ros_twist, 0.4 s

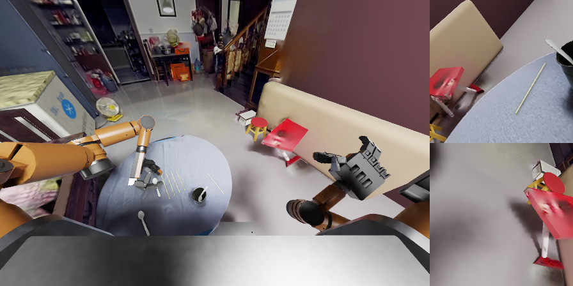R 449 -543 362, 79 1 -62, 0 100 2, 150, tips -94 -46 167, -184 -207 115, -161 -231 111, -37 -90 43, -19 -109 35. L 425 299 198, 19 -72 -66, -97 -26 0, 42, tips -97 76 148, -97 118 152, -74 135 147, -37 91 42, -18 109 35. Base. Camera 95 -1 805, 71 0 -71, 0 -100 0

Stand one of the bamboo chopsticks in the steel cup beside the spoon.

right_twist: {linear: {x: 0.000, y: 0.000, z: 0.000}, angular: {x: 0.00, y: 0.00, z: 0.00}}
right_gripper: {position: 0.150}
right_thumb: {thumb_x: 0.000, thumb_y: 0.000, thumb_z: 0.000}
right_index: {index_x: 0.000, index_y: 0.000, index_z: 0.000}
right_middle: {middle_x: 0.000, middle_y: 0.000, middle_z: 0.000}
right_ring: {ring_x: 0.000, ring_y: 0.000, ring_z: 0.000}
right_little: {little_x: 0.000, little_y: 0.000, little_z: 0.000}
left_twist: {linear: {x: 0.006, y: 0.057, z: 0.011}, angular: {x: 0.09, y: 0.02, z: 0.01}}
left_gripper: {position: 0.041}
left_thumb: {thumb_x: 0.000, thumb_y: 0.000, thumb_z: 0.000}
left_index: {index_x: 0.000, index_y: 0.000, index_z: 0.000}
left_middle: {middle_x: 0.000, middle_y: 0.000, middle_z: 0.000}
left_ring: {ring_x: 0.000, ring_y: 0.000, ring_z: 0.000}
left_little: {little_x: 0.000, little_y: 0.000, little_z: 0.000}
cmd_vel: {linear: {x: 0.000, y: 0.000}, angular: {z: 0.009}}
